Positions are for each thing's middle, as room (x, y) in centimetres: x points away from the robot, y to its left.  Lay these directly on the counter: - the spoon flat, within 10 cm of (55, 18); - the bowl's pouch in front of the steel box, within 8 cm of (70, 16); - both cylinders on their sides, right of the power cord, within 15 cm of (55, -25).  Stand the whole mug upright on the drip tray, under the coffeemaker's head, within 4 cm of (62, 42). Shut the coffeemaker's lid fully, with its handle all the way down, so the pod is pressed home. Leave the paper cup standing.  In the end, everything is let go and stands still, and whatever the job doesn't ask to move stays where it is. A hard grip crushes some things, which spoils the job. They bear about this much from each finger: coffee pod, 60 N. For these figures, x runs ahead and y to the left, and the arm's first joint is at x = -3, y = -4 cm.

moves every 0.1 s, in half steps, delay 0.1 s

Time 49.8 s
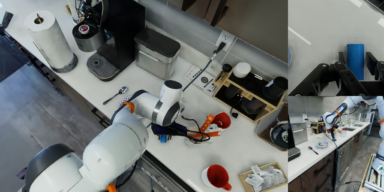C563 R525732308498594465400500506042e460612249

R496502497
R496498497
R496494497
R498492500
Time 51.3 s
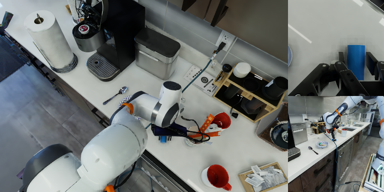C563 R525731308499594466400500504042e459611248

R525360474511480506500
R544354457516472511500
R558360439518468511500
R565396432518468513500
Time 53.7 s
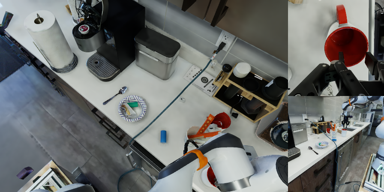C563 R577699261492600504427497432042e468611225

R555518477512488510500
R548518484513490508500
R541516485513490508500
R535516486511492508500
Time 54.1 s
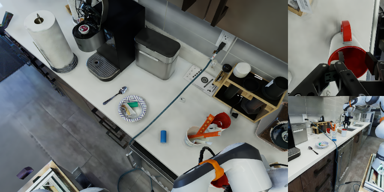C563 R583701257490599507432498427042e475618224

R531514487511494508500
R526512488511494508500
R524512490509494508500
R522512490509496508500
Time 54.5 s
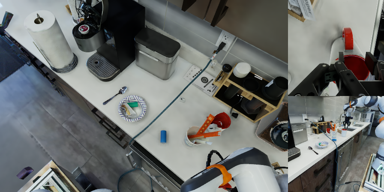C563 R587702255488599508435498424042e478622223

R522512490509496506500
R518510491509498506500
R514508492507498505500
R509506495507500505500
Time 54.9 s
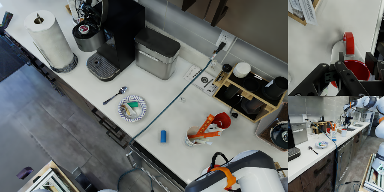C563 R589703253487599509437499422042e480625223

R507506497507500505500
R505506497507500505500
R504506499507500507500
R504506499505502505500
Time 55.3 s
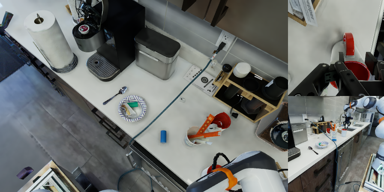C563 R589703253486599510437499422042e481626222

R506502499
R506500501
R502498502
R499496504
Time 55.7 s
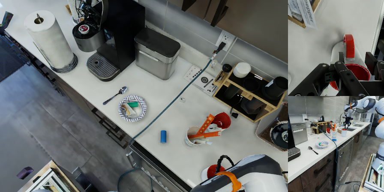C563 R590704253485598512437500423042e483629222

R497496504
hold
hold
hold
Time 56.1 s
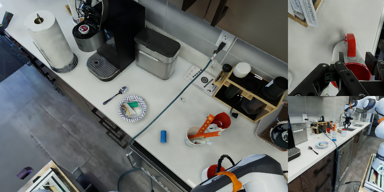C563 R590704253485598512437500422042e483629222

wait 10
R491524505503498505500
R486542508506498509500
R488544510508498510500
R492548511508498510500
R496546509511498508500
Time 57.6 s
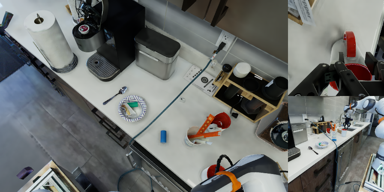C563 R588708254481597513437498423042e484630222

R498544510511498506500
R501538508511498506500
R503530505509498504500
R505524505508498501500
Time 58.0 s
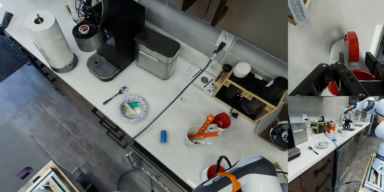C563 R586713255477596515436497423042e485632222

R505522505508496499500
R505522505508496499500
R505524505507496497500
R507524505507496497500
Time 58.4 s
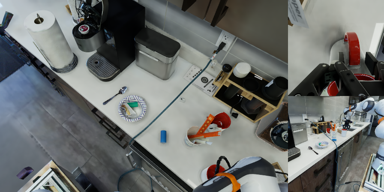C563 R585715256476596516436497423042e485633222

R507524505507496497500
R509518504507498497500
R511514504507498497500
R512512502507498497500
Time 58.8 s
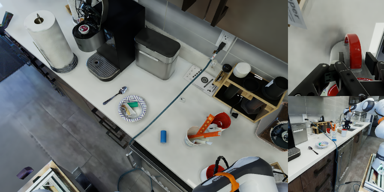C563 R585717256476596516436496423042e485633221

R512510502507498497500
R512510502507498497500
R512510502507498497500
R512510502507498497500
R510508502505498497500
R506504503
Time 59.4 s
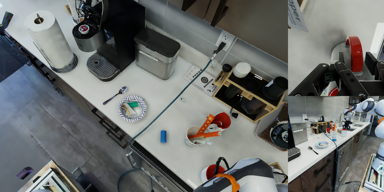C563 R586718256476596517437498423042e486633221

R503500505
R499496506
R499496504
hold
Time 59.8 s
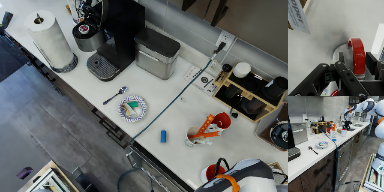C563 R586719256477596518437500422042e486634221

hold
hold
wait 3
R500498498500500500460
R500498498500500500460
